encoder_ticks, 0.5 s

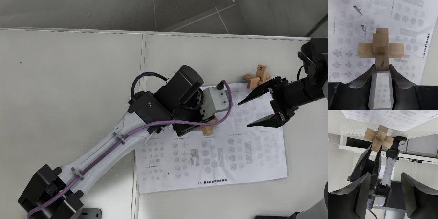R joints 3 110 89 -84 -43 58, 292 -157 172, -22 68 -70, -89 -43 -14, 52. L joints -43 107 84 -38 27 19, 268 -34 116, 0 -64 -77, -94 -28 22, 19. Camera 146 42 1028, 17 1 -99, 4 -100 0
2078,3300,3066,1094,1554,2711,52,1555,3267,3007,1620,2360,2262,19

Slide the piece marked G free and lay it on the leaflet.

2124,3358,3017,1094,1439,2887,52,1557,3235,2986,1587,2378,2267,0
